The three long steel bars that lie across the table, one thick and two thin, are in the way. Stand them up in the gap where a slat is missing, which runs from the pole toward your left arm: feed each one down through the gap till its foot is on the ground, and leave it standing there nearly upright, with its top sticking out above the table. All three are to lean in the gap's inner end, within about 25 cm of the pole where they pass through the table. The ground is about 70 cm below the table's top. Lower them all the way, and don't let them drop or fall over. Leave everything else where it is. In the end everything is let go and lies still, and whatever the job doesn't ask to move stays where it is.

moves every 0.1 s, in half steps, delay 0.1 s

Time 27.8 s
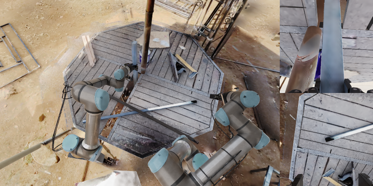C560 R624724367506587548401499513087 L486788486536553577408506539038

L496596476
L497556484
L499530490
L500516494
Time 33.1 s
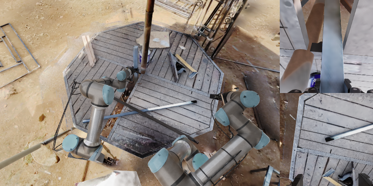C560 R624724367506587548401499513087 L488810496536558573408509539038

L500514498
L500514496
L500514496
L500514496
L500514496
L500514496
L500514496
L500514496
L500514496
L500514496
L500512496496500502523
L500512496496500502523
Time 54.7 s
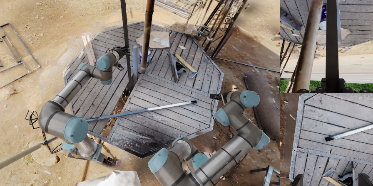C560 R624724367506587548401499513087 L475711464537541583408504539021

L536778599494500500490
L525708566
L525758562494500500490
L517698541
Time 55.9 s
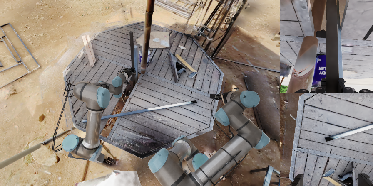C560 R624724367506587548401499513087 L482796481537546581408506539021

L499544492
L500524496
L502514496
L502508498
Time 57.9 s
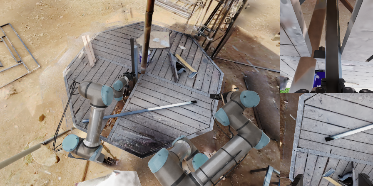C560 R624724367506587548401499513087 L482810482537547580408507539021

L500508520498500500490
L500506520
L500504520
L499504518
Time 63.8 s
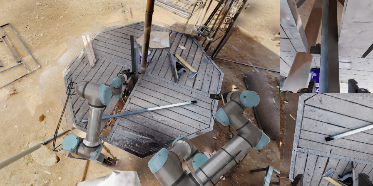C560 R624724367506587548401499513087 L479806484538550578408508539056

L495482490
L498488496
L498492498
L500494500
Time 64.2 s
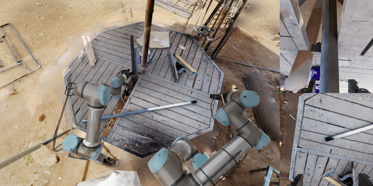C560 R624724367506587548401499513087 L479804482538550578408508539056

L500494500
hold
hold
hold
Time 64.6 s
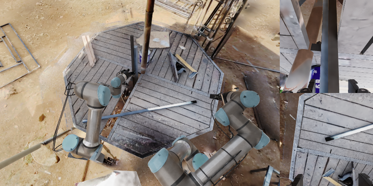C560 R624724367506587548401499513087 L478803482538550578408508539056

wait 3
L498502498498498500500
L496500494494496496500
L491498487489492493500
L484494477481488487500
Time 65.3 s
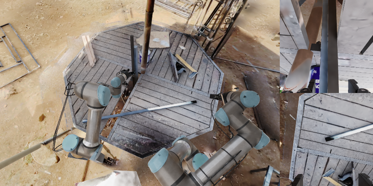C560 R624724367506587548401499513087 L478803482538550578408509538056

L477490468474482482500
L468488456468478476500
L459488443460470471500
L452488430453464468500
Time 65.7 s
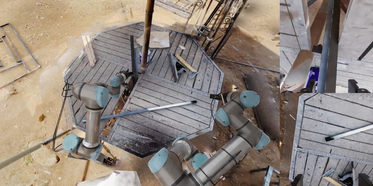C560 R624724367506587548401499513087 L476802479536555575407519531056

L447488416449458464500
L442490400443452460500
L437492385441446459500
L432496371437440459500
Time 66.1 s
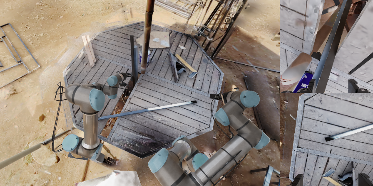C560 R624724367506587548401499513087 L470800469533565568407536510056

L428500355435436459500
L427504341433430459500
L424510329431426461500
L425516317431422463500
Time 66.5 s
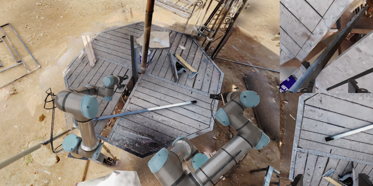C560 R624724367506587548401499513087 L461800453529577557417550474056

L425520309431420465500
L426524301433418469500
L428530297436416473500
L432532297436416477500
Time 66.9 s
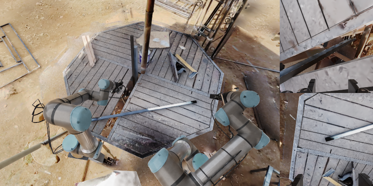C560 R624724367506587548401499513087 L452802430524588542440547436056

L436536298438416481500
L440538302443418484500
L445540308445422486500
L451540317449426490500
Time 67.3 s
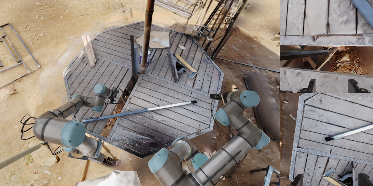C560 R624724367506587548401499513087 L444806406521594526470531410056

L457538331453432492500
L462536347459438495500
L467532366464446497500
L473528386470454498500
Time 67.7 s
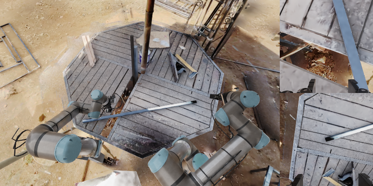C560 R624724367506587548401499513087 L438811385518598512499512401056

L479524409476462500500
L487518435484474499500
L493512458490482501500
L496508476494490500500
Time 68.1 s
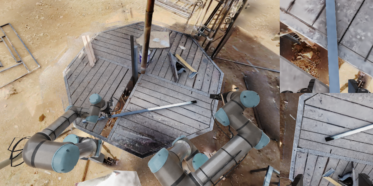C560 R624724367506587548401499513087 L436814374517598505516502401056

L497504488496494500500
L500502494
hold
hold
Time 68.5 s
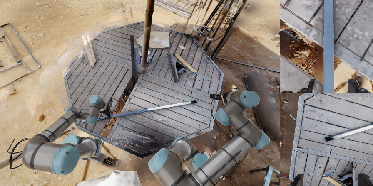C560 R624724367506587548401499513087 L435814372517598503519500402056

hold
hold
L500514504
L499548508
L499580510502502500500
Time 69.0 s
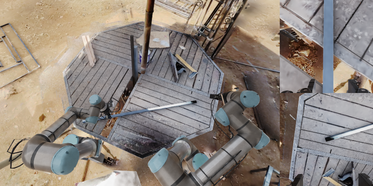C560 R624724367506587548401499513087 L435815371517598503519500402056

L498588506
L498570504
L498546502
L498526500
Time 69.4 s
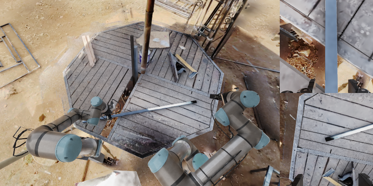C560 R624724367506587548401499513087 L435824372517598503519500402056

L498514500
L498508500
hold
hold
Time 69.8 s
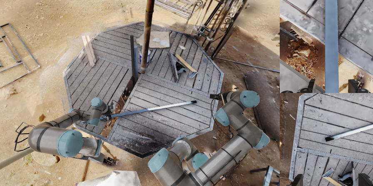C560 R624724367506587548401499513087 L435826372517598504519500402056

hold
hold
hold
L502496500498500500460
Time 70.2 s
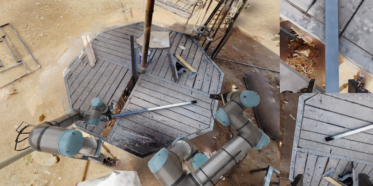C560 R624724367506587548401499513087 L435826372517598504518500402056

L502498500498500500460
L502496502500500500460
hold
L500498500500500500460
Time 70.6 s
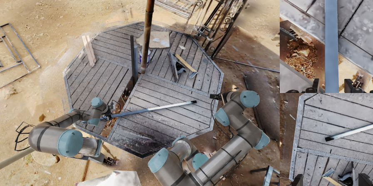C560 R624724367506587548401499513087 L435826372517599503518500402037

L500500500500500500471
L500500500500500500478
L500500500500500500478
L500500500500500500478
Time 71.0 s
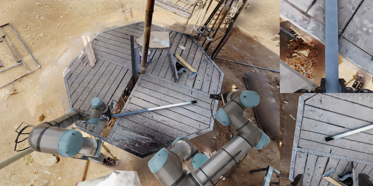C560 R624724367506587548401499513087 L435826372517598503518500402023

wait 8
L497494512502502500490
L491470543508506501490
L481434590518514505490
L467384643531524510490
L449328691541532517490
L454350660535526515490
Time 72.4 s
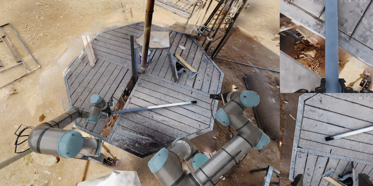C560 R624724367506587548401499513087 L433819382516598509513507401023

L436302682542532523490
L450346632531524518490
L428286652540530525490
L443330613532522520490
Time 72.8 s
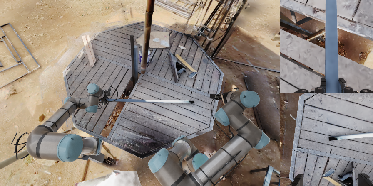C560 R624724367506587548401499513087 L427798402510597523500523403023

L416260631540528529490
L433310596530522524490
L406236604539528535490
L426292574528520528490
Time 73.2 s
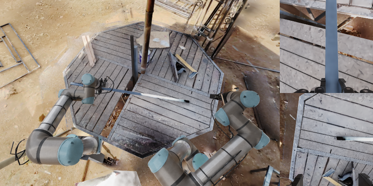C560 R624724367506587548401499513087 L419774417504593536486537408023

L401220570537526539490
L424282548529518532490
L400214534534522543490
L423278518525516534490
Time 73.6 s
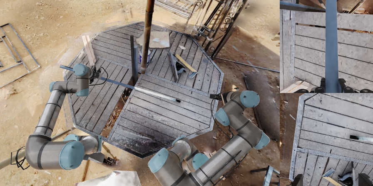C560 R624724367506587548401499513087 L409745426496587549472546416023

L404220498530518544490
L425284490523514534490
L411236465526516544490
L433298467519510535490
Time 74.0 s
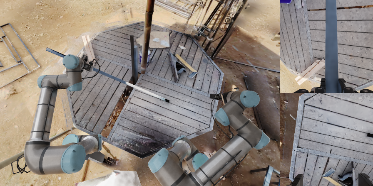C560 R624724367506587548401499513087 L399715428486579559458550424023

L423260442521512542490
L421246420522510546490
L436294429517508539490
L439298417517506539490
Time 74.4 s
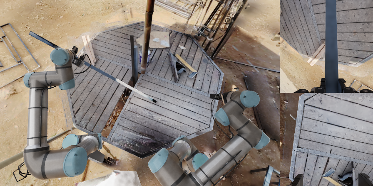C560 R624724367506587548401499513087 L390687422477570567446548431023

L449324418515504535490
L460358427510504529490
L474400446508502519490
L483440465505500512490
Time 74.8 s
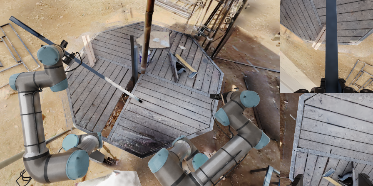C560 R624724367506587548401499513087 L383665413469562572438544435023

L490468481502500506490
L495484490
L498492496
L498496498
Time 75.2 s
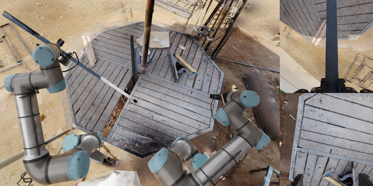C560 R624724367506587548401499513087 L382660410467560573436542436023

hold
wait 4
L511494511500506502490
L539472537501520508490
L586442575503542516490
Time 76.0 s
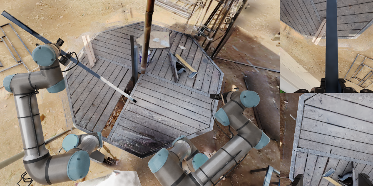C560 R624724367506587548401499513087 L382659410467560573436542436023

L646410617508566525490
L710384648513588537490
L682404622512574531490
L729394628517586537490
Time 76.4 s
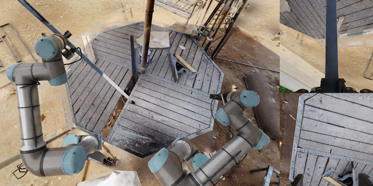C560 R624724367506587548401499513087 L396650422479555581419537454023

L676424590514564527490
L728414594519576535490
L774410591525586538490
L730428570523572532490
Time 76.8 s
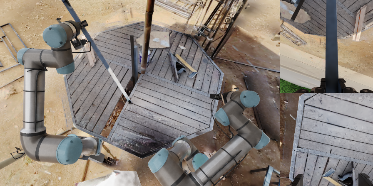C560 R624724367506587548401499513087 L421639435499548588405526485023

L764428559527578534490
L694450537520556524490
L713450527524558526490
L706456516524554524490
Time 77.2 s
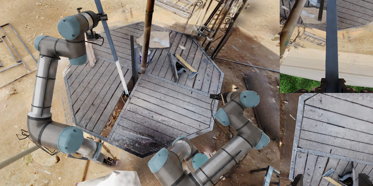C560 R624724367506587548401499513087 L449630443520541589402513516023

L679464508522546520490
L631476502515534515490
L582486500511522509490
L546494498506512504490
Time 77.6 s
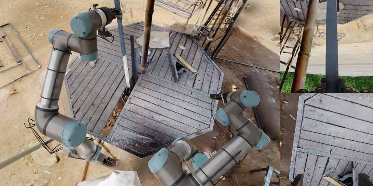C560 R624724367506587548401499513087 L470625444534536587407502536023

L524498500502506502490
L512498501
L508500501
L504500500
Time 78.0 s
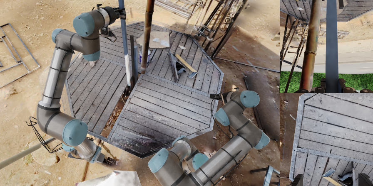C560 R624724367506587548401499513087 L474625444536535586408500539023

hold
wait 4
L500506504
L501526512
L502554522
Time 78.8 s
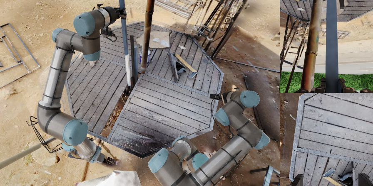C560 R624724367506587548401499513087 L475625444537535586408500539023

L503590534
L501626542498500498490
L498662546
L494692545494500498490
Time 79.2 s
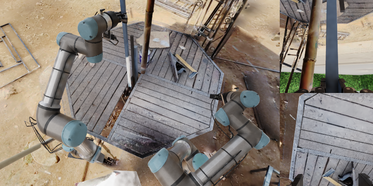C560 R624724367506587548401499513087 L475635448537535586408500539023

L489716535
L484732523494500498490
L477740508
L473738494494500498490
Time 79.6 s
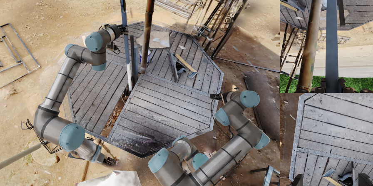C560 R624724367506587548401499513087 L475660453537537585408502539023

L471724482
L470700472
L472666470
L478622474498500500490
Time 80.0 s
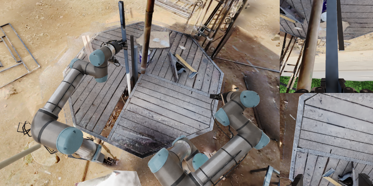C560 R624724367506587548401499513087 L472687452537539584408503539023

L484578481
L491544487
L493522492
L496508496
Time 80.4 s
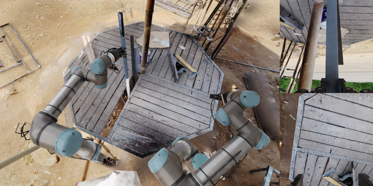C560 R624724367506587548401499513087 L469699449537540584408503539023

L498502498
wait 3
L503512508
L511546531
L523602564498500500490
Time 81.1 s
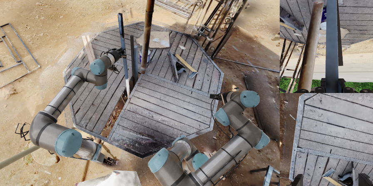C560 R624724367506587548401499513087 L469700449537539584408503539023

L534670598494500500490
L544738621492500501490
L536704599494500498490
L538748599494500498490
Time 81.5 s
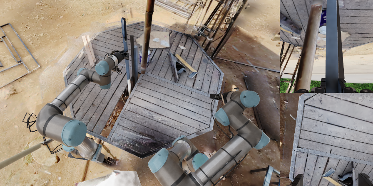C560 R624724367506587548401499513087 L473717459537541583408503539023

L527688568
L527736568494500500490
L525780560494500500490
L520734545494500500490
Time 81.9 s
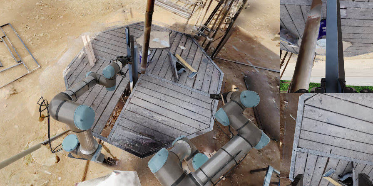C560 R624724367506587548401499513087 L476743469537542583408505539023

L516766531494500500490
L511772513494500500490
L506716506
L504716494494500500490
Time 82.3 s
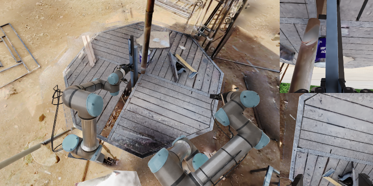C560 R624724367506587548401499513087 L478774474537544582408505539023

L501692486
L499658482
L499614486
L499572490
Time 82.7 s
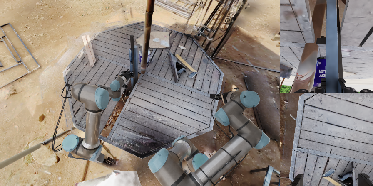C560 R624724367506587548401499513087 L478796473537545581408506539023

L502540494
L502522496
L502514498
L502508498
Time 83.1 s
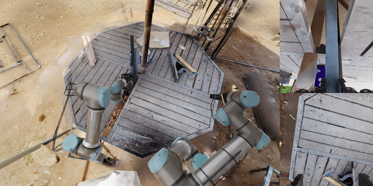C560 R624724367506587548401499513087 L478803472537545581408506539023

L502504498
hold
hold
hold
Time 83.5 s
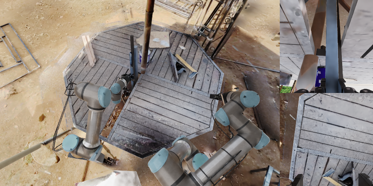C560 R624724367506587548401499513087 L478804472537546581408506539023

hold
hold
hold
L498496502
L498496502
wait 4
L500512504
L502524506
L503534510
L503542510498500500490
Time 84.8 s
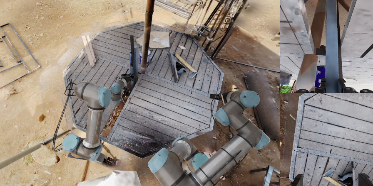C560 R624724367506587548401499513087 L478804472537546581408506539023

L501544512
L501542510
L501534516
L502524520496500500490
